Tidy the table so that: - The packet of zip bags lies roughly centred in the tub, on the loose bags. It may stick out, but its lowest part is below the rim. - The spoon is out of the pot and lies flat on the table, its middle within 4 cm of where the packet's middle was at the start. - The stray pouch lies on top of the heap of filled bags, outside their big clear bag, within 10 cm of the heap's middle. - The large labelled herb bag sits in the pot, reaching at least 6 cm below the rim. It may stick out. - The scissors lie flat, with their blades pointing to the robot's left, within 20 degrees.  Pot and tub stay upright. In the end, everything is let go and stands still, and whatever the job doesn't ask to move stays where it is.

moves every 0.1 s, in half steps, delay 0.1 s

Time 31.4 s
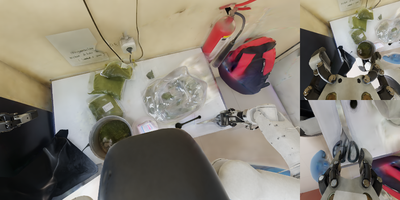C574 R613730287457590507494490599053e639635213 L401610274501583556600499500120e412574162

R500520502492462498490e503512558
R500524502489478495490
R499514504492490498490
R499504504
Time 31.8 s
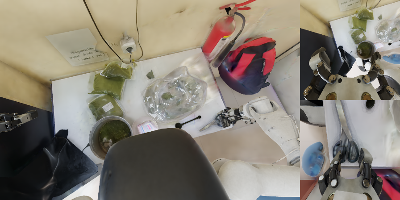C574 R613734287458590491470495595053e639636224 L401610274501583556600499500120e412574162

R502502499500500500514
R500502500500500500511
R500500500500500500509
hold
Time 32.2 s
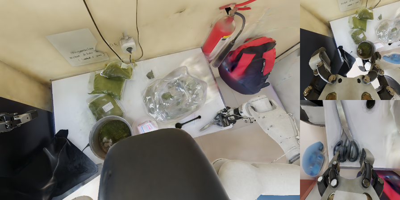C574 R613735288458590490469496595062e639636226 L401610274501583556600499500120e412574162

hold
hold
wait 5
R498476500511512505500
R498452501520522511500
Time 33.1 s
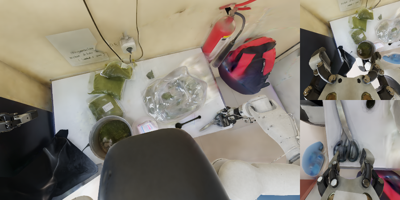C574 R613734288458590492470494595063e639636224 L401610274501583556600499500120e412574162

R489448504523528514500
R476454507523528514500e480540401
R457456506519526515500e479536415
R444456510515526514500
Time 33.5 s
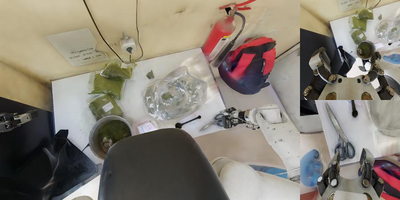C574 R608724289450585517493477597063e637640205 L401610274501583556600499500120e412574162

R431454506507524512500
R419454504503522513500
R407452503497518512500
R400450505493516511500 Le510492500
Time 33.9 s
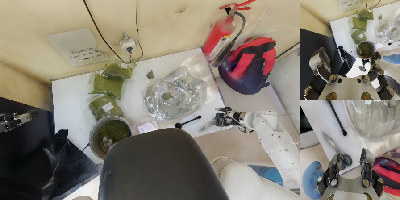C574 R595715290447581527510474596063e634641198 L401610274501583556600499500120e412574162

R390448505489514510494 Le512492501
R387452502486512509494
R380458503482510508491e519504560
R378462502480510506494e518518580
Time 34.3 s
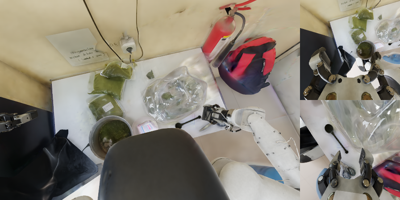C574 R571705291445580526526487596056e636639206 L401610274501583556600499500120e413573162

R373460509480510508491
R373466509476508507493
R373474509474508504490
R372476511474508504493e480474664
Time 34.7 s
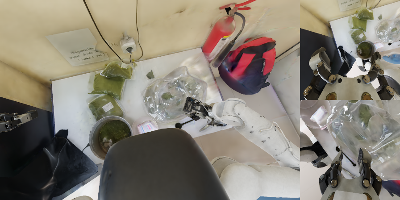C574 R548698294443580519535503594046e638639226 L401610274501583556600499500120e413573162

R373482515475510502490e458458669
R375488518473510502493
R374488520475510500489
R373488524475512500492e398440636
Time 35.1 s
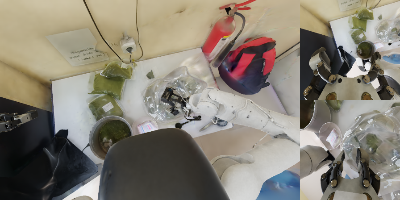C574 R522695297442581508543523587034e629631259 L401610274501583556600499500120e413573162

R371490523475512500488e384442619 L500500500500500500486
R376492530476514496492 L500500500500500500486
R372494528478514499489 L500500500500500500470
R368496527477514501492 L500500500500500500477e510494500
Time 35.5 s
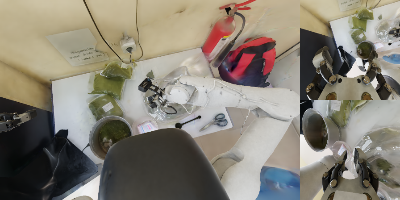C574 R496692302442582498552538576020e606622282 L401610274501583556600499500103e413573162

R371504523478512499490e366476553 L500500500500500500466e510494500
R373508524480512499494e364474538 L498500500500500500477
R388526523486512497495 L500500500500500500466
R395540518486512499500 L500500500500500500476
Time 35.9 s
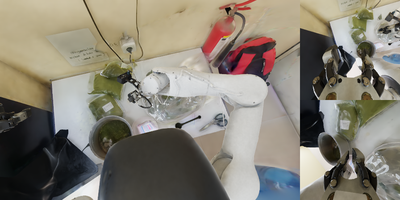C574 R470692306441580491558550564007e580620292 L401610274501583556600499500061e414572162

R416568507486510499494 L500500500500500500465
R432590502490508498500e407530501 L500500500500500500477
R458592496494504499500e425518497 L500500500500500500466
R478582499 L500500500500500500477
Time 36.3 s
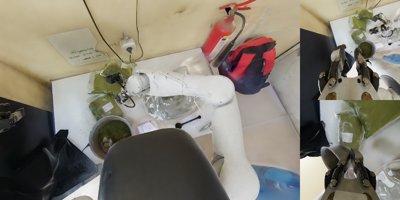C574 R453706307440579488562555556000e562626294 L401610274501583556600499500017e414572162

R493546503 L500500500500500500490
R499518498
hold
hold
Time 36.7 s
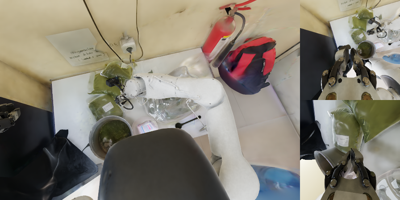C574 R451713307441580488562554556000e556629294 L401610274501583556600499500000e414572163

L501506504e501498504
L502522517499502498500e500492516
L503548531495504495500e500484533
L504574542492504492500e498478551
L507598549491504488500e499476567
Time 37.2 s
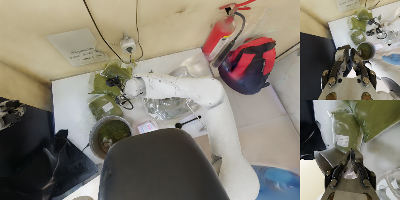C574 R451714307441580488562554556000e556629294 L402616279504583555600496498000e414570167

L510620552489504485500e497476583
L511642548488502483500e496480598
L515656541487500478500e495488608
L518666527485498478500e493498617
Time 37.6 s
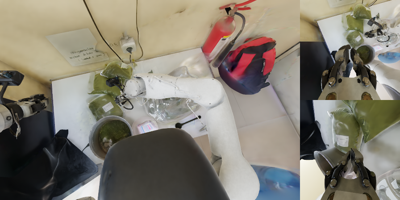C574 R451714307441580488562554556000e556629294 L405643292517584551598482496000e414566187

L522672513485496478500e492510619
L525674500485492476500e494522622
L522670485487488476500e495532618
L521660472487486478500e494542612
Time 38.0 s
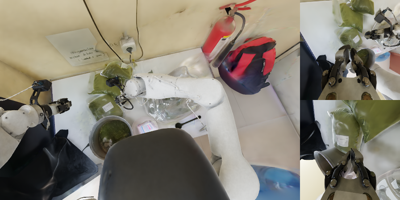C574 R451714307441580488562554556000e556629294 L409675295529583547594466502000e413569210

L519648461486486480500e495550601
L516630459487486485500e495554589
L511612455489486487500e497552573
L510590459490488489500e498546559
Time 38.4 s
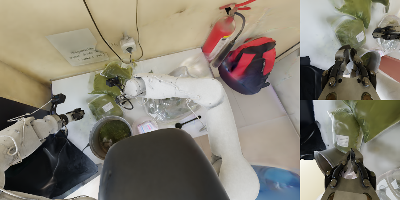C574 R451714307441580488562554556000e556629294 L413701288534582545588455514000e412578228

L506566466491490494500e499536541
L505538479495494497500e499522522
L503516488e500510510
L501504496
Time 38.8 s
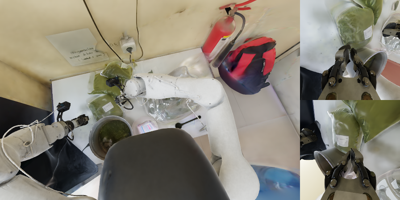C574 R451714307441580488562554556000e556629294 L413710284535583544586453520000e412584234

hold
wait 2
R500522500 L502528499500502500500
R502546499500502500500 L502556499
R505568495498504500500 L502582499500504500500
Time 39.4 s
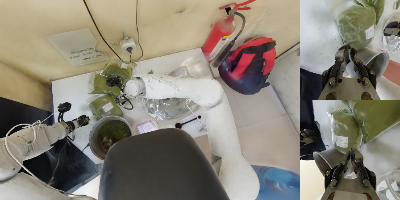C574 R451716308441580489563554556000e555630294 L413713284535583544586453520000e411587236

R505576495e468516495 L502594500
R503566497e463504491 L502582499
R506552501 L503562497
R501532504 L502540500e483538504
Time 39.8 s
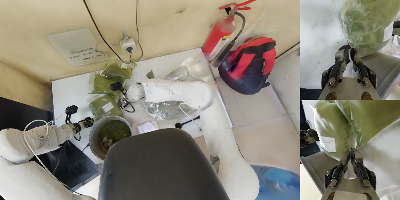C574 R452729307441580489563555555000e550634293 L413729284535583544587453519000e407600242

R502526499 L502528500e485526501
R493512494e471486493 L508512508
R484504490e463476489 L516502512
R481498492 L521498515
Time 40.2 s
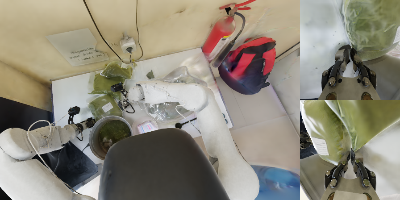C574 R451734306441580489564555554000e547635292 L414734284535583543587454519000e405605243

R480496489 L527496515
R475496482 L533496516
R471494477e468484488 L537494517501504494500
R473494475e472484489 L537492517501506494500
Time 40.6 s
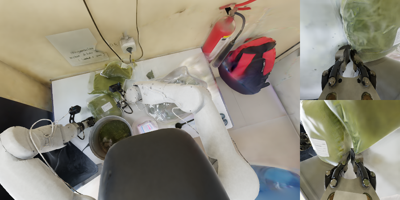C574 R449734307442581491566553554000e543633291 L414735286532584543587456521000e407604244

R477492474 L536492515503506495500
R478492472497496505500 L536492515504504493500
R478492472497498505500 L536492513504504493500
R478492472497496505500 L536492513504504493500
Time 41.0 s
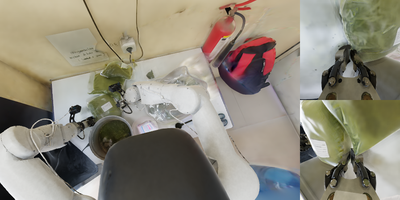C574 R449735308443582492566552554000e541632290 L414735286532585543588457521000e407604245

R480492473495496505500 L536492513504504493500
R480490473495496505500 L536492513504504493500
R478490470495496505500 L536492513504504493500
R478492470495496505500 L536492513502504492500
R466488469495496505500 L522490511502504492500
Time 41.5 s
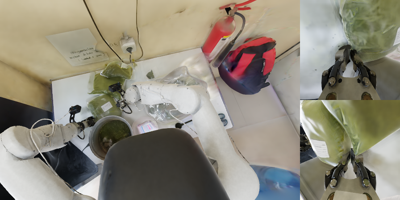C574 R449735308443582492566552554000e540632290 L414735286532585543588457521000e407604245

R452486466495496505500 L510486509504506493500
R441482463497496505500 L499482506504504493500
R437476463496496507500e459496480 L492480506504502493500
R444454468494496507500e469478484 L498458516506504493500
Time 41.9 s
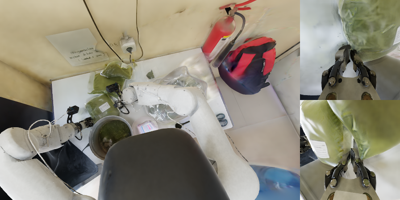C574 R445734307444582493567551554000e538632288 L410734284532585542588457521000e406603243

R453436473496494507500 L506438520506504493500
R459420480496494507500 L512422527506504493500
R462416479494496507500 L516416526506502493500
R464404487496496507500 L517406535506502493500
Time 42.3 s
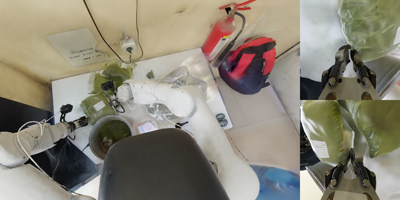C574 R440724307443582492567551554000e535626287 L406725285532585541588456521000e406596239

R464398494494496507500 L519398541506504493500
R473390492489496504500 L525390541502504490500e514438456
R481386485484496500500 L533386534495504486500e513440452
R486382480480496497500 L540384530492504484500
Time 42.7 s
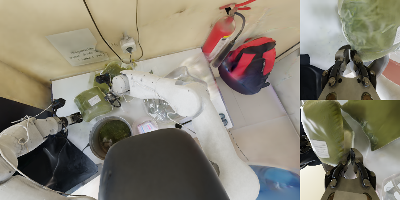C574 R440707310445583489568551552000e536617286 L405707287535586538586455523000e409585232

R491382477478496497500 L543384527492504484500
R504402448476496496500 L555404494490504483500
R517422420474498496500 L564424466490504483500
R527450393475496494500 L572452439488504483500
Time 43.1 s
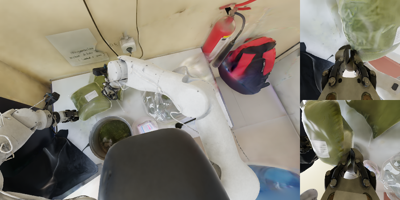C574 R444689308452585479573552545000e539609284 L410689284542587527582451530000e412575224

R530464388478494497500 L572468431490504483500
R532472382478494497500 L573476425490504483500
R534472383478496497500 L571476424490502483500
R533472385478496497500 L569476424490502483500
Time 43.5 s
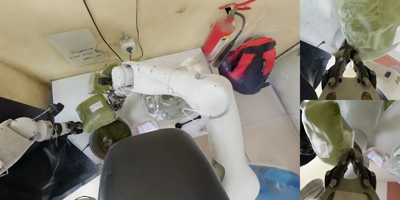C574 R454685290458585468577552537000e547600284 L421685267549586516578448536000e415569216

R535470387479494495500e541480499 L567476423490502483500
R535470387479494495500e537482498 L569478424489500485500
R535472387478496497500 L569480424489500485500
R531486396476496496500 L564494431488500483500
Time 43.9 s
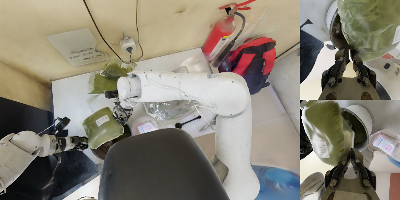C574 R466683270465583456581550530000e555596284 L432682247557582505573447543000e418565209

R524500405475496494500 L559510440486502482500
R510520432475496494500 L543530467486502482500
R496534456476498496500 L531546489488500483500
R488540473478498497500 L523552505489500485500
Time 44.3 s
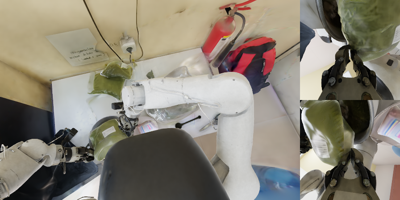C574 R471688260471580447585547525000e556598285 L437687237563578496569447549000e417567211

R485540478480498497500 L521550509489500485500
R482538481482498500500 L518548512491500486500
R482538481482498500500 L520546513491498486500
R484516482487500501500 L520524513496500489500
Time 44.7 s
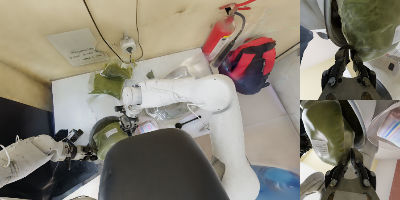C574 R472699259476575438587544520000e551606288 L438698236567573488566448554000e408577221

R484494482493500504500 L520504513502500492500
R483484484494498507500 L519494515505500495500
R483484484494498507500 L519492515505500495500
R483484484494498507500 L519492515505500495500
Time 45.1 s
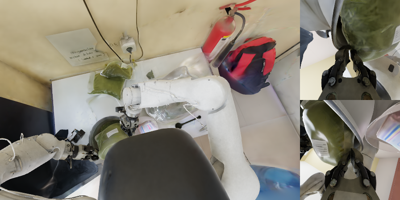C574 R472701259477574437588544519000e549609289 L438701236568572486565448556000e406580224

R483484484495500505500 L519492515505500495500
R483484484495500505500 L519492515505500495500
R483484484497498505500 L519492515505500495500
R490486489496498507500 L512492509505500495500
R497488495494500507500 L505492503505500495500
R507482506495500505500 L494484499505500495500
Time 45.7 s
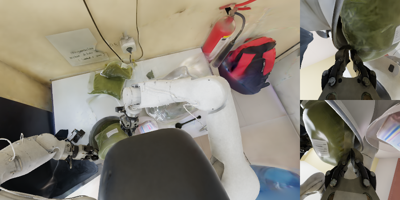C574 R472701259476573436588545519000e550609289 L438701236569572487565448555000e406580224

R517480514 L484480496
R534458539502502500500 L459456507504500501500
R548436559 L440436521505502505500
R542444592519516490500 L434444561517512523500
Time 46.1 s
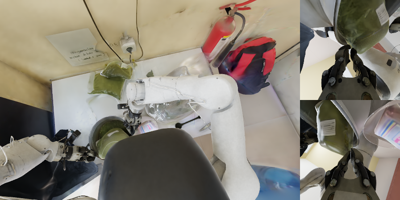C574 R477695263476572435587546518000e555605288 L433694236570570487564446554000e407577220

R535464615535528482500 L441460587526520539500
R529470620542532477500 L451468595529526544500
R527476619542534477500 L455474594529528544500
R525482623542532477514 L465480580524522537500
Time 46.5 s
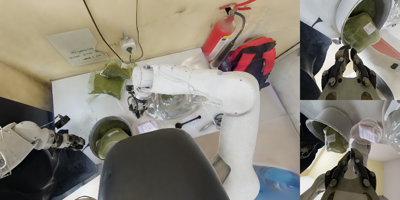C574 R485688289477590464596527508000e560594283 L420686254544589493586460532000e419568218

R526488625543532475507 L472482565520518529500
R526498625540532477509e457470471 L485488536511510515500
R526506623538530478505e447480473 L497494514503504505500
R532518627538528478519
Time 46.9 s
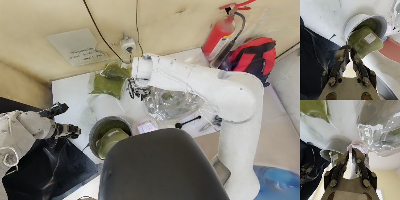C574 R490688315489599496599511490011e554589279 L416684262532595498592469522000e425566219

R531526622535528482516
R530538616531526483527e442532503
R529546612529524482519e433544505
R532550616531522483529
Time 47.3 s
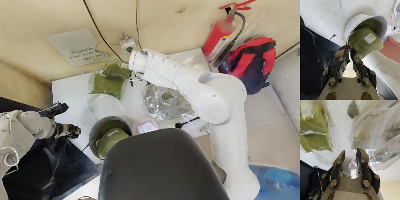C574 R495693337501598518597504475038e545593279 L416684263532595498593469522000e425566219

R531552612528522484520
R527574595524520485524
R520594581519518488515
R513616542510512494509
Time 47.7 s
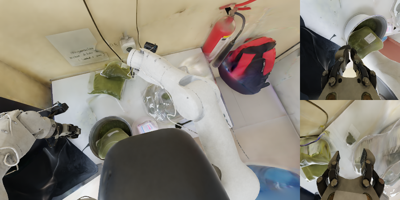C574 R501705360516592537592500461070e536609283 L416684263532595498593469522000e425566219

R505628515503504497500
R500612498e481594502
R499592496
R500546498
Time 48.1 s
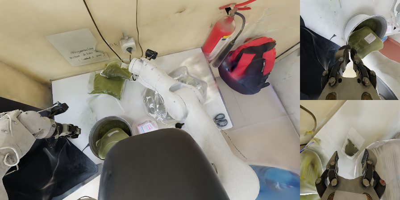C574 R502727364520590539591499458075e532630285 L416684263532595498593469522000e425566219

R501518496
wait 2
R500504500
R502508499500502500500
R502512499
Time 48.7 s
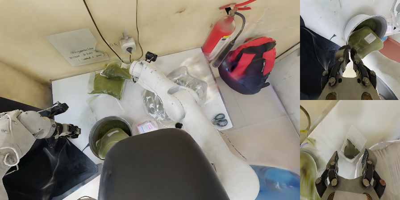C574 R502731364520590539591498458075e531635285 L416684263532595498593469522000e425566219

R502514499
R503514497
R503512497
R500512498
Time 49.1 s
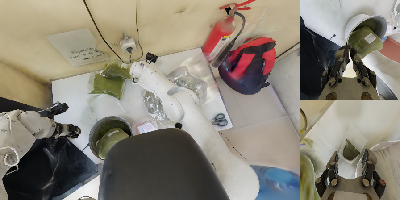C574 R503734364520590539590498457075e531637285 L416684263532595498593469522000e425566219

R500514500
R500510498
R500508498
R500506498
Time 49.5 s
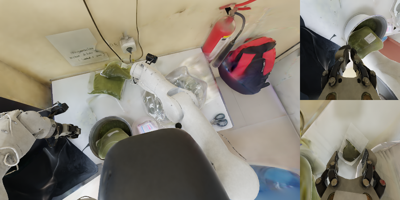C574 R503735364520590539590498457075e531639285 L416684263532595498593469522000e425566219

R500508498
R500508498
R500508498
R500508500
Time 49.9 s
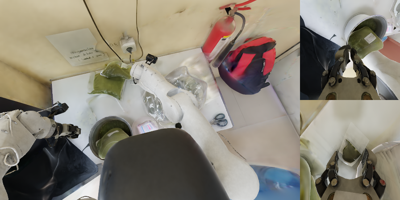C574 R503737364520590539590498457075e531640284 L416684263532595498593469522000e425566219

R500508500
R500500500
R500500500500500500500
hold
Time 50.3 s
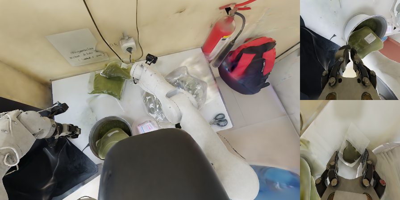C574 R503737364520590539590499457075e531641284 L416684263532595498593469522000e425566219

hold
R500500498
R500498498
R500498500500500500460
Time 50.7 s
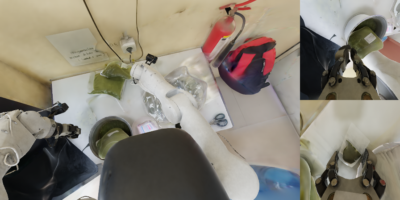C574 R503737364520590539590499457075e531641284 L416684263532595498593469522000e425566219

R500498500500500500460
R502500500500500500460
R500500500500500500460
R500500500500500500460
